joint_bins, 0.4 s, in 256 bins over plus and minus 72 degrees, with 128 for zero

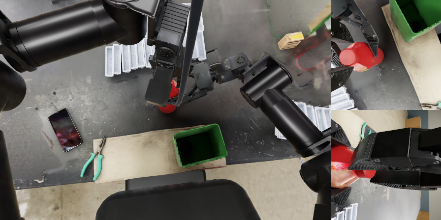R joints -32 -38 43 -91 -27 4 68, 394 4 189, -16 93 -34, 98 18 0, 72. L joints -97 19 -96 -87 -1 -39 -84, 400 -16 258, 0 0 -100, 29 96 0, 44. Camera 162 3 855, 24 -1 -97, -2 -100 0

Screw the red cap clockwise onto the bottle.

128 128 128 128 128 128 128 78 128 136 129 96 134 223 128 110
